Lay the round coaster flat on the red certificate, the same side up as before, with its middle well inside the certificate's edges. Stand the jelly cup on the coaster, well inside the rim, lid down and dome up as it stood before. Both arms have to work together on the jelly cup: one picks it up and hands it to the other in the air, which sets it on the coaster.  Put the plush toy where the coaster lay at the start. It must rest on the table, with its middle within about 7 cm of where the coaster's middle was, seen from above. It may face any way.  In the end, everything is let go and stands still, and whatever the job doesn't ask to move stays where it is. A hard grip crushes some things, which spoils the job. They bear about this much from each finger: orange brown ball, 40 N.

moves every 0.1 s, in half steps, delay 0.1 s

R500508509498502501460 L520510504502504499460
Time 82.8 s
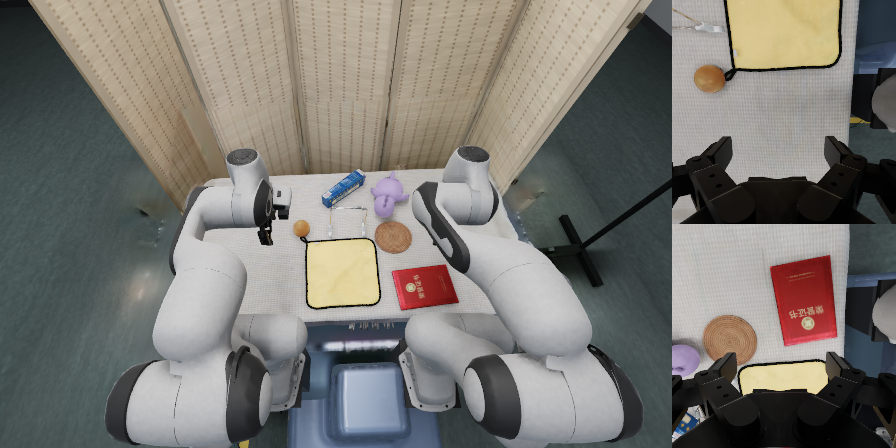C558 R579711372499600499496499400085e577626255 L451711373501600501501501400085e453626254

R499516518496506502460 L536518507504508498460
R496538544493514503460 L583542517508516498460
R495560566488522503475 L623566523511524495471
R491582590483528506491 L653586526513528494485
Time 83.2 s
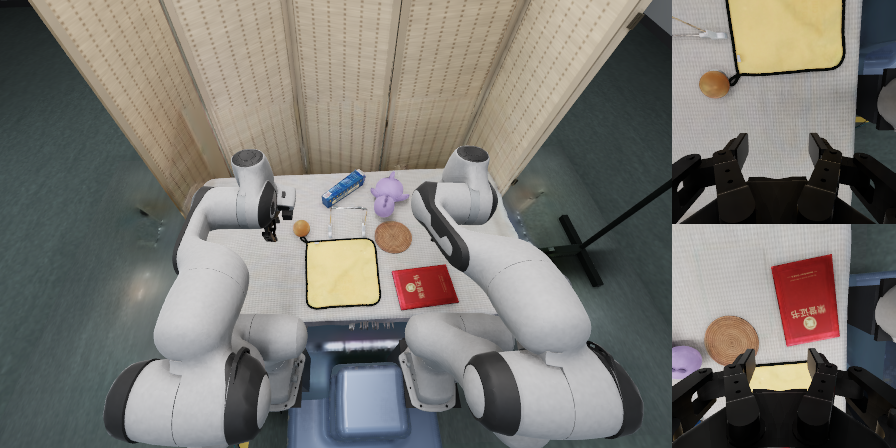C558 R578713375498600499492499400043e577624260 L458713375501600505495505400045e452626255

R491596605477532508500 L665596527510530493500
R491604614475534507500 L666600529510528493500
R491606619475536507500 L665600532510528493500
R492604621475536507500 L663600533510528493500
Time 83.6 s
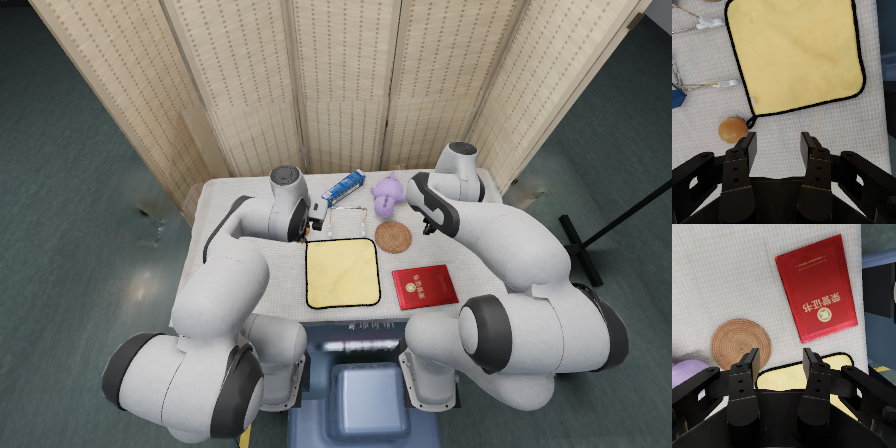C558 R577724386495600492480492402042e577619278 L479723379504599513481513403042e450623261

R491602619477536506500 L663600533508528494500
R491600619479536507500 L665600532508528494500
R490598617479536507500 L667598533507528492500
R490598617479536507500 L672596538507528492500
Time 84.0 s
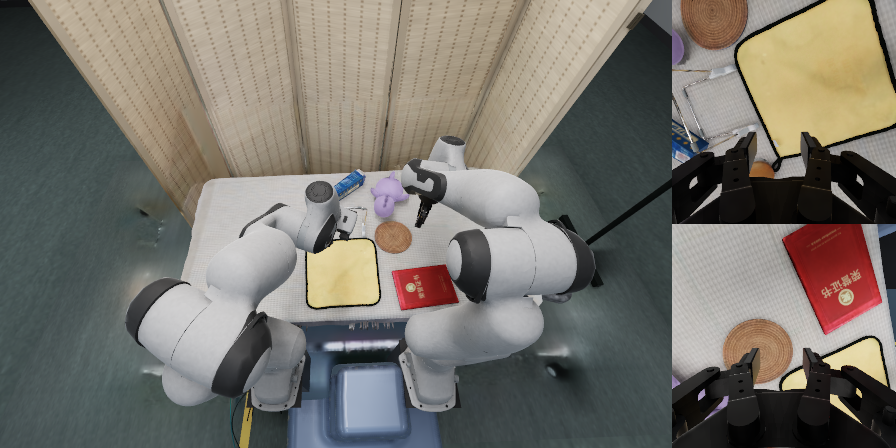C558 R576738401490598484464481409042e578619306 L502735383508598520466522409042e454619277

R490598617479536507500 L672596539507528492500
R489600609479534507500 L671598542508530494500
R487602601479532507500 L670600543508530494500
R487606577481528507500 L659608543508528494500
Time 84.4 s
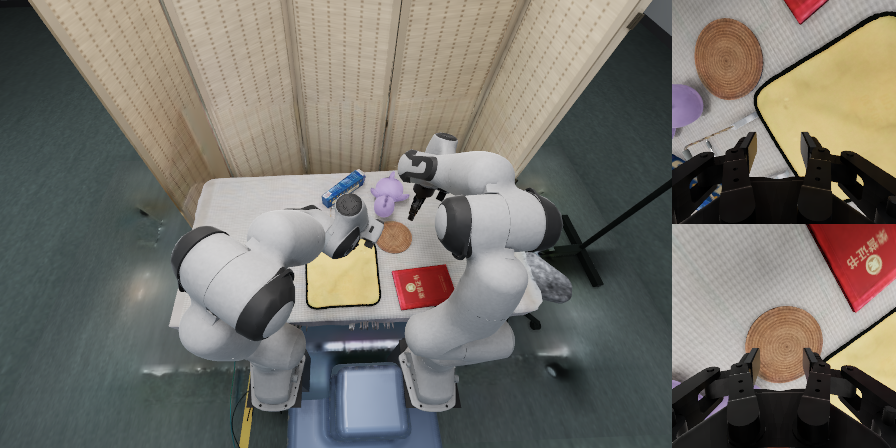C558 R575751416485596478451473417042e579627328 L525746387514596526452529417042e462619299

R485606558485522507500 L649612546506524493500
R486598531489516505500 L616624541502518495500
R484588514493510503500 L584632538500512496500
R487566506497508503500 L552616531499506498500
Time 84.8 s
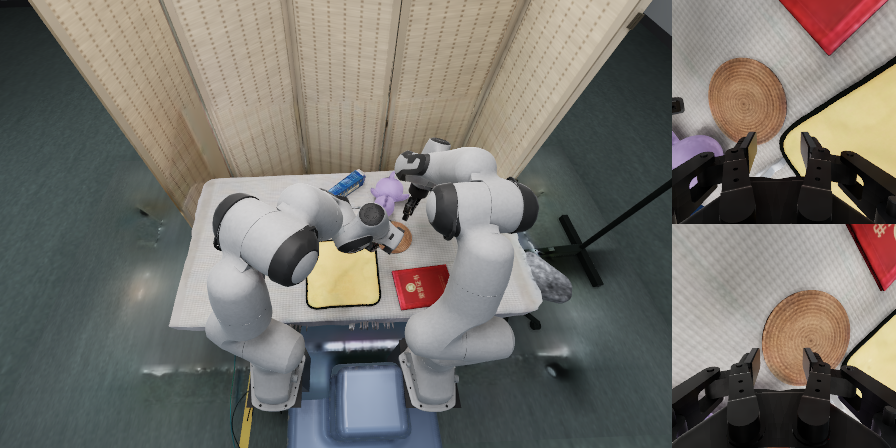C558 R574768424481594473444467424042e579637343 L546762392520594528443534425042e472627322

R486546504499506503500 L531592525
R489524505 L519556518
R492512506 L513528514
R492506506 L509510509
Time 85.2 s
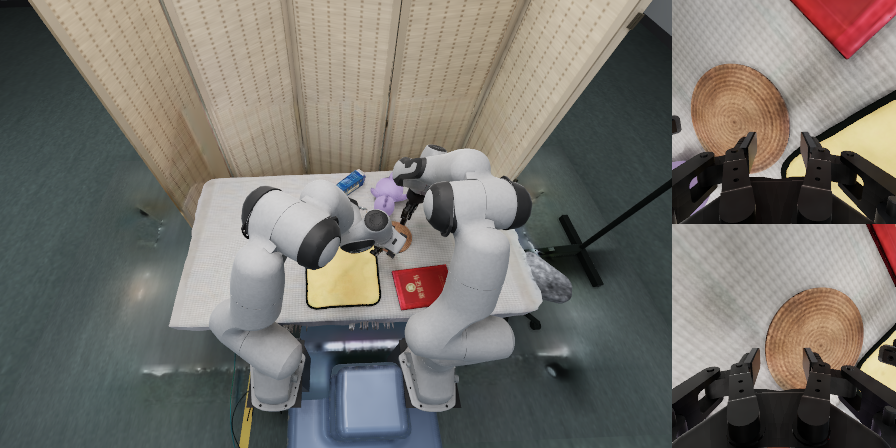C558 R573773423480594473443466425042e579639347 L549773395520594526443533425042e480634331

R492506506 L505504506
R492506506 L504506505
R494506505 L503506503
R497508503 L503508501
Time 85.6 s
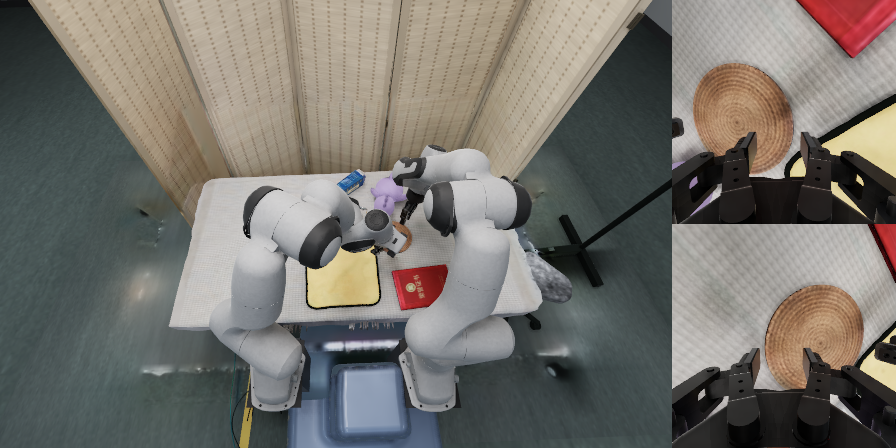C558 R572773424480594473443466425042e579640347 L550773395521594527443534426042e480634332

R499506503 L504508500
R501506502 L504508500
L503506501
L501504502
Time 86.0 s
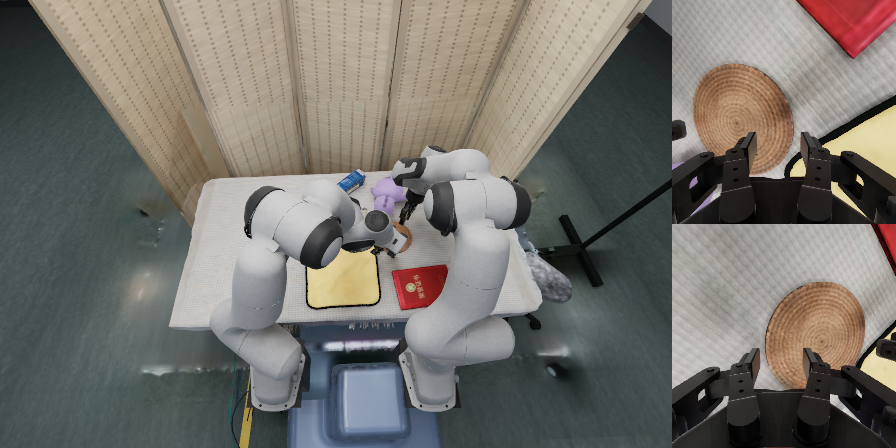C558 R572774424479594473442466426042e579640347 L550773395521594527442534426042e481635332

hold
hold
hold
hold
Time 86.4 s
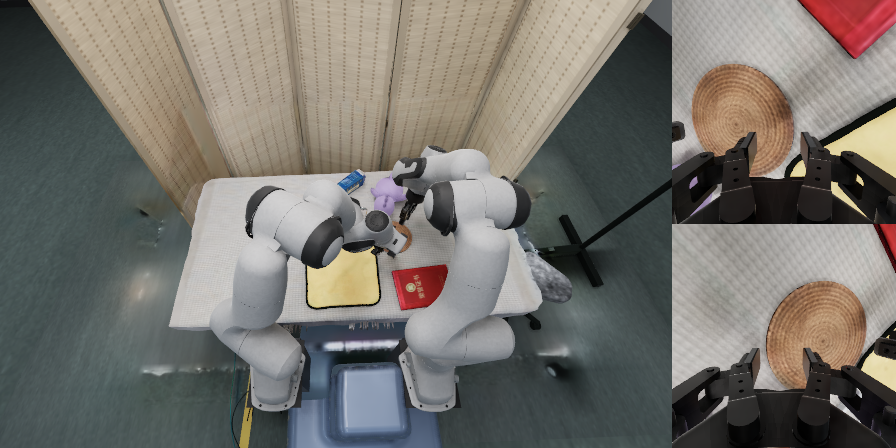C558 R572774424479594473442466426042e580640348 L550774396521594527442534426042e481635332

R498508496 L502510504
R498516496 L505518506
R497524495 L507526510
R497522495 L508524507
R497522495 L509524505
R497520493 L509520505
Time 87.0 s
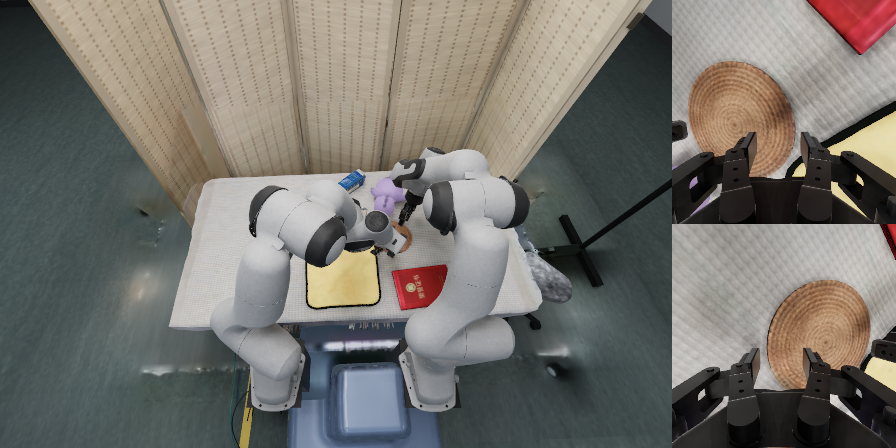C558 R572777424479594473442466426042e580641349 L550777397521594527442534426042e483637334

R497518493 L509520505
R497516493 L506516504
R497516493 L506516504
R498516492 L506516504
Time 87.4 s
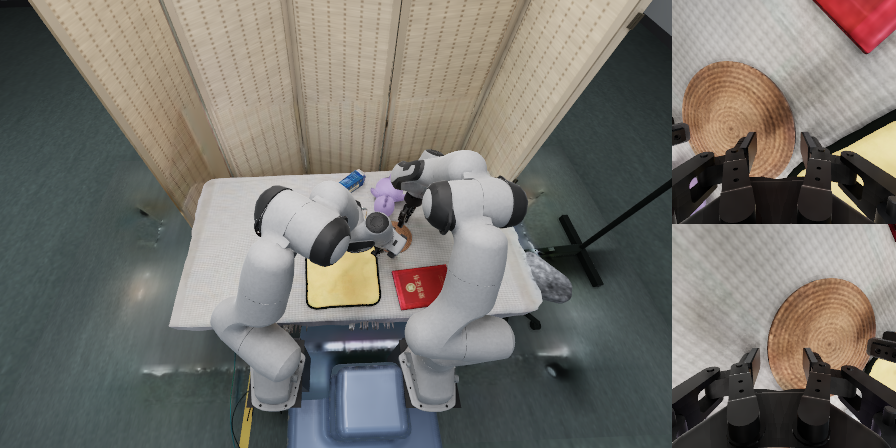C558 R571779424479594473442466426042e580643350 L551780397521594527442534426042e485639335

R498512492 L505512502
R499510494 L505506502
R499506494 L504502500
R499504494
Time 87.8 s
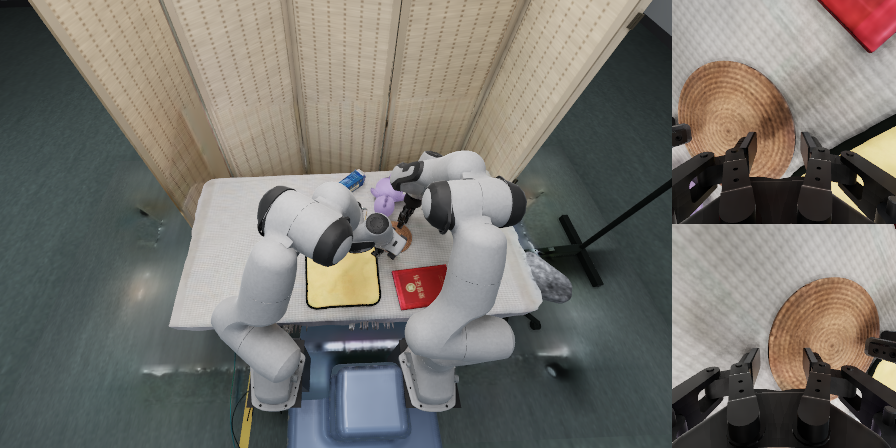C558 R571780424479594473442466426042e580643350 L551781398521594527442534426042e486640336

R499504494
R499504494
R499504494
R499504494
R499504494
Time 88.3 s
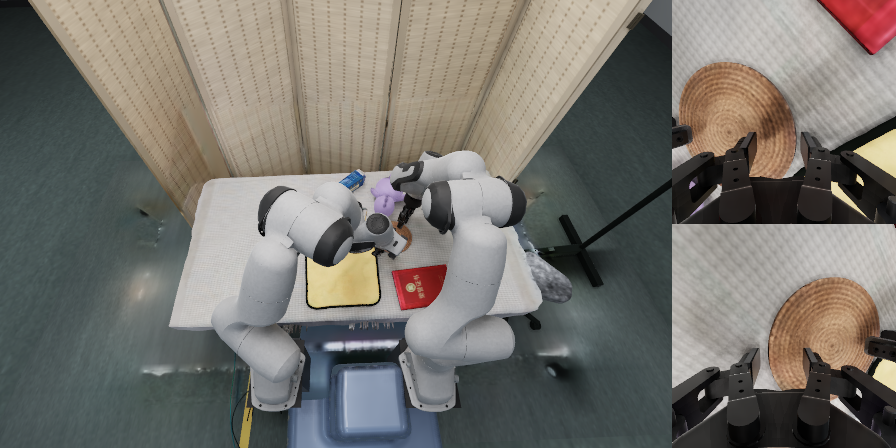C558 R571780424479594473442466426042e580643350 L552781397521594527442534426042e486640336

R499502494
R499502494
R498500492
R498500492
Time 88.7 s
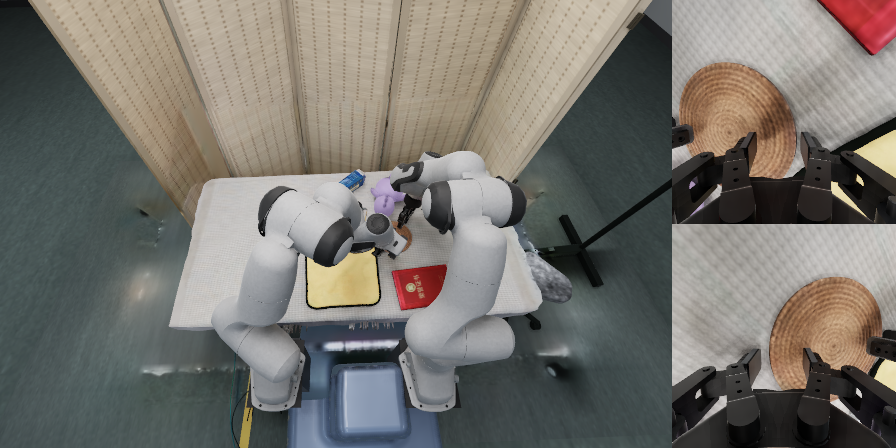C558 R571781424479594474441466426042e580643350 L552781397521594527442534426042e486640336

R498500492
R498500492498498501491 L498500501500500500491
R498498492498498501491 L498500501500500500491
R499498494498500501485 L498500501500500500484
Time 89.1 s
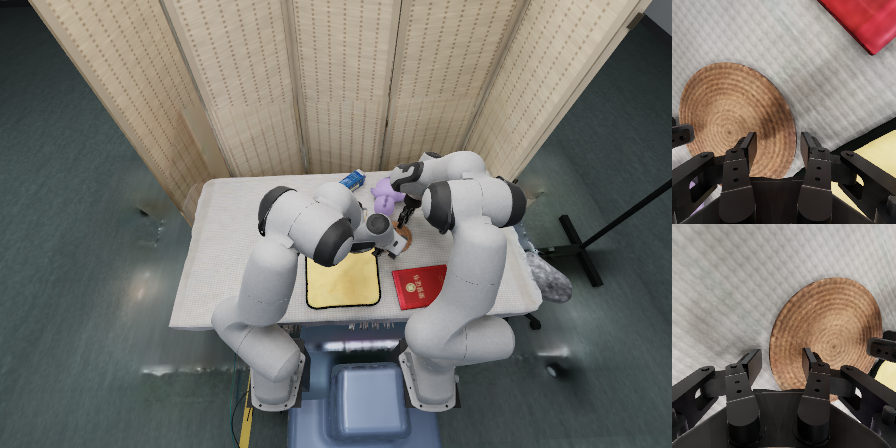C558 R571781423479594474442466426033e580643350 L552781397521594527442534426034e486640335

R498496496498500501493 L500500500500500500492
R499494498498500501493 L500498500500500500493
R495492494 L504496505
R496488491 L506490504
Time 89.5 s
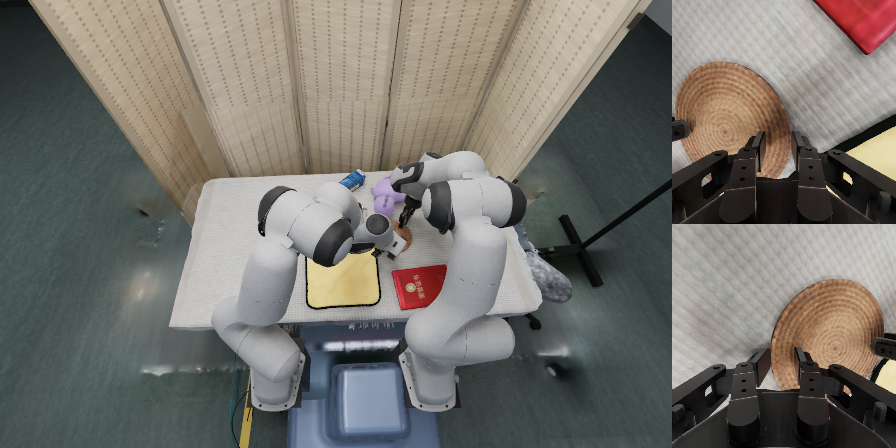C558 R572781424479594474442467426026e580643350 L551781397521594527442534426026e486640335

R495482489 L505484502
R499476478 L509480491
R501472469 L511474482
R504468461 L514468474
R506468455 L515462466
R504464461 L514456469
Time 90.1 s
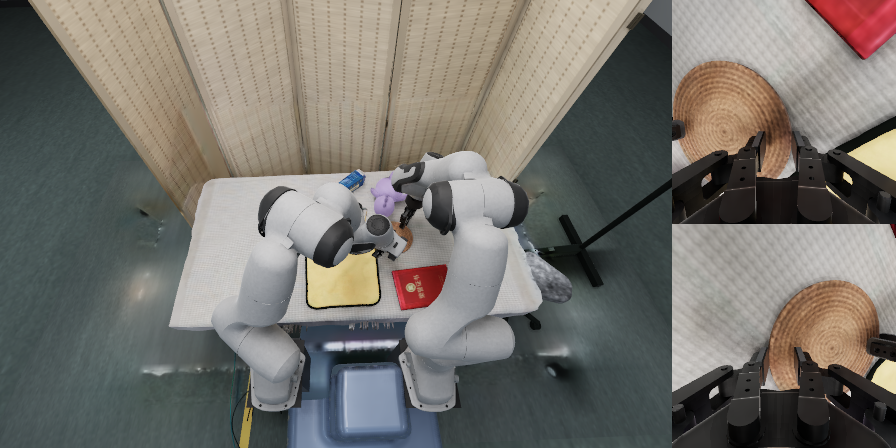C558 R573780422479594474442467426026e580641349 L552781395521594526442534426026e487640335

R501460469 L510448478
R497464479 L505448491
R497470484 L500452500
R496478486 L497458503
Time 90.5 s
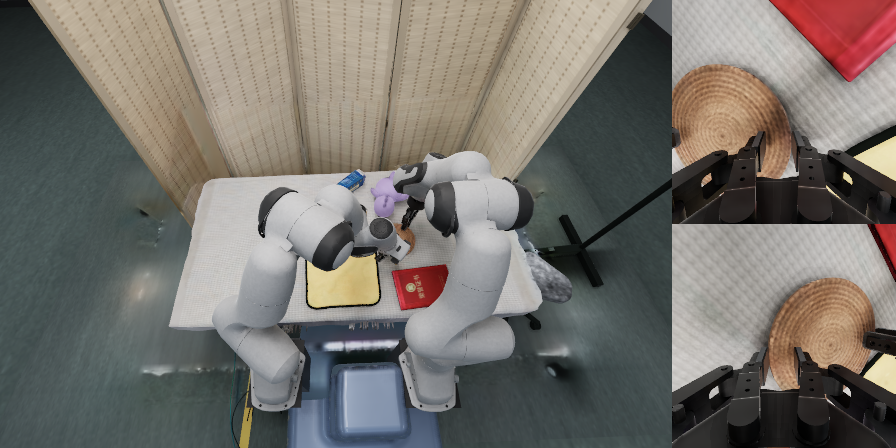C558 R574777419479594474442467426026e580639346 L554780391521594526442533426026e487638333

R496484486 L497462503
R496486486 L497464503
R497486488 L497464503
R497486488 L498466505
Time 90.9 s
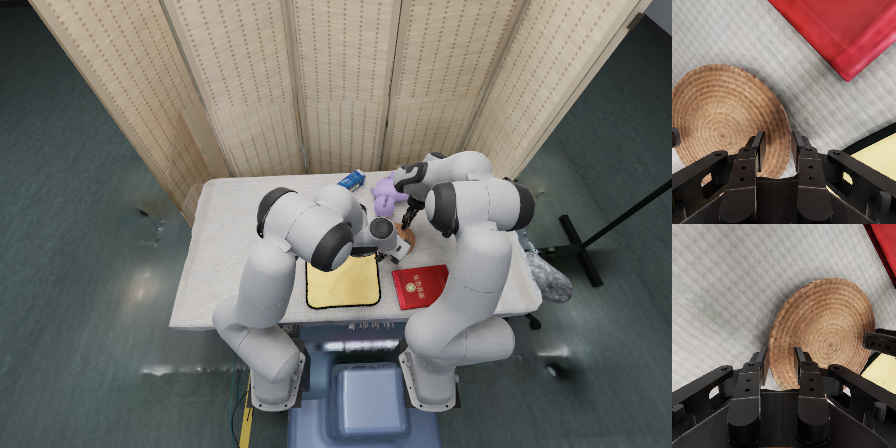C558 R573776418479594474442467426026e580638345 L553778391520594526442533426026e486637332

R498490490 L500470504
R498492490 L501480506
R498496490 L503486505
R497496493 L503490505
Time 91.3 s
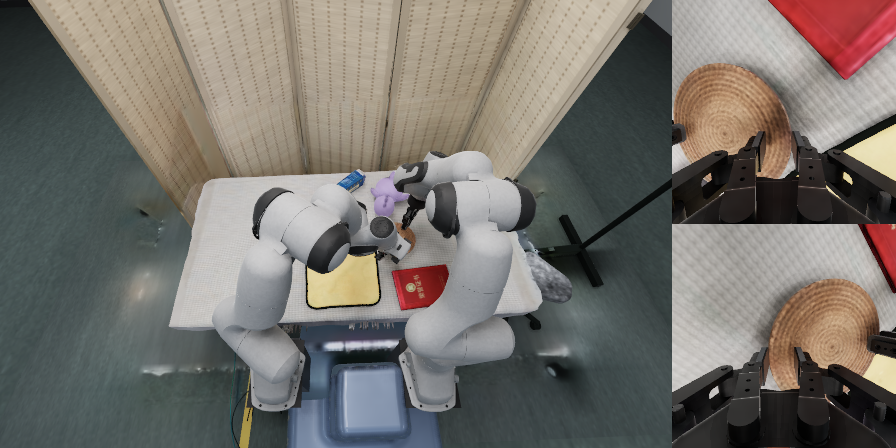C558 R573775418479594474442466426026e580638344 L553776391520594527442534426026e485636331

R497496493 L503490505
R497496493 L503490505
R497496493 L503490505
R497496493 L503490505
R497496493 L503492505
R497496493 L503492505
R497496493 L504492505
R497496493 L504492505
R497496495 L504492505
R500496487498502501500 L506490499501502497500
R505494478498506501500 L508490494501504497500
R517494457498514501500 L512490479501512497500
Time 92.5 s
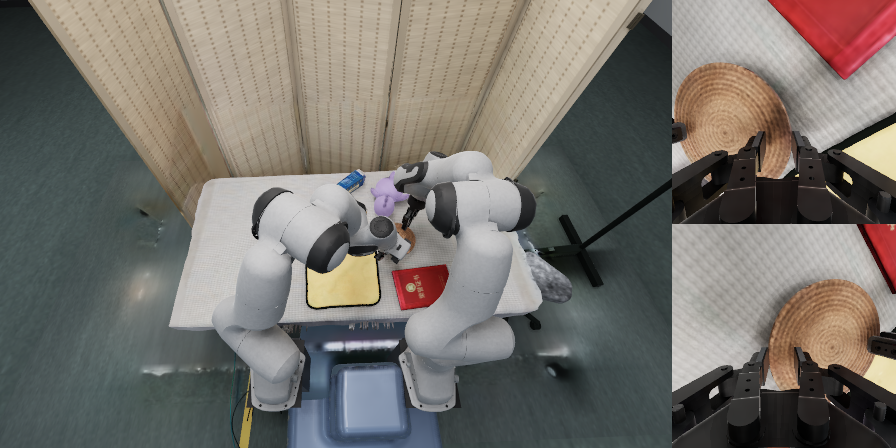C558 R574775418479594474442466426026e580637344 L553776391520594527442534426026e485635330

R528492436498520501500 L518488463501520497500
R542490410500532500500 L527486444501532497500
R552488388502540499500 L531484428501540497500
R558486372504546498500 L535482418503548497500
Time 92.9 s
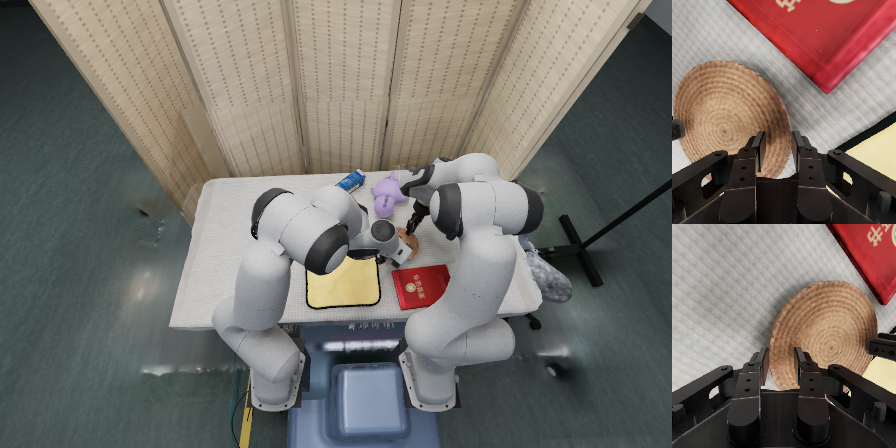C558 R579775407475593474434464434026e582633338 L556776383522595524434532432026e484634329

R560484362503548497500 L537482413502552495500
R560482358503550497500 L538482410502552495500
R557480357503552497500 L540482411502552495500
R554480358503552497500 L543482412502554495500
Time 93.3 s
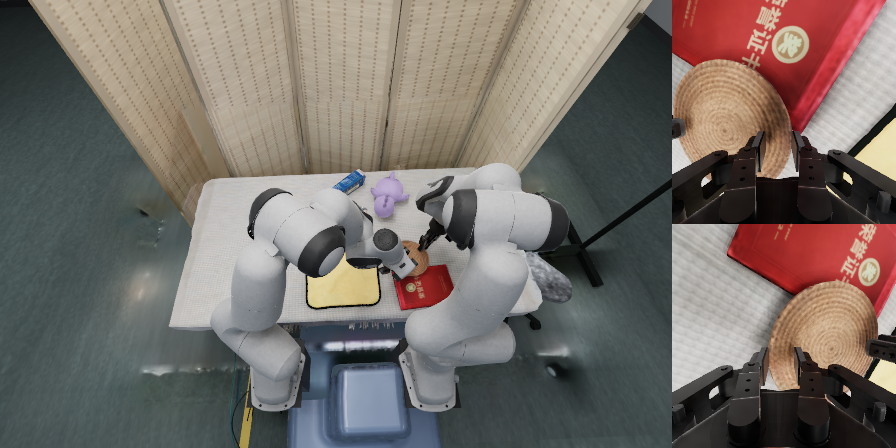C558 R588775389470593479423464448026e584627328 L560775371526595518422532447026e483633328

R553480361503552497500 L545482411502554495500
R547484373502550495500 L546486417502550495500
R542488386502546495500 L544490423502546495500
R529500420504536494500 L536504444502536495500
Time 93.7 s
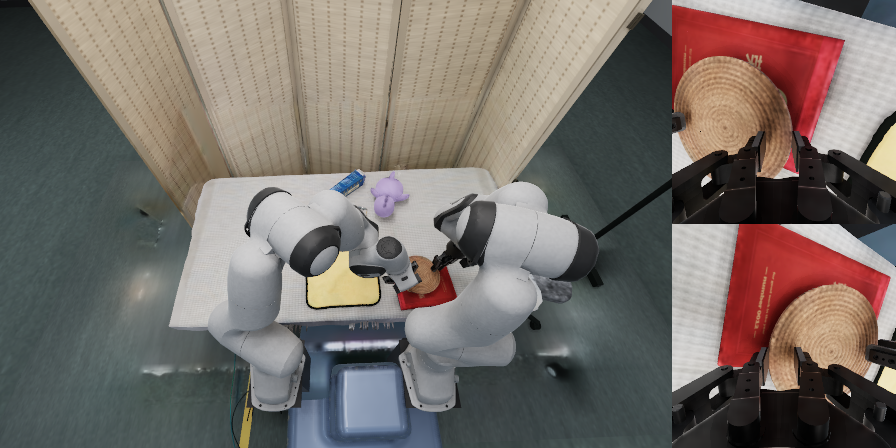C558 R598774365466593487412464470026e586621313 L566773357531595510411532469026e481632328

R518510452505526496500 L529516458503528497500
R509516485503516497500 L523526474502518495500
R506520504503508497500 L523532483500514496500
R506518513 L524530485497510495500
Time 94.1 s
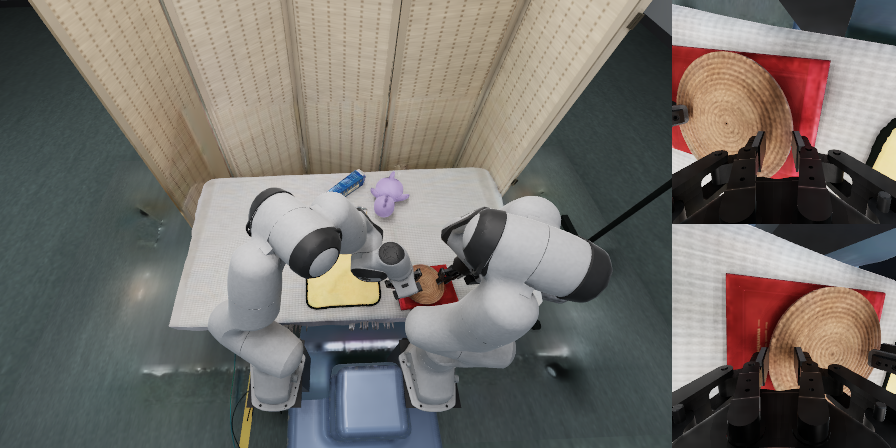C558 R600775357465593492409464480026e586620307 L566774354531595510408532477026e482632327

R508518516 L525528486497506493500
R510516517 L525522488497506493500
R511514519 L528520489497506493500
R511512519500498496500 L527518487497504493500
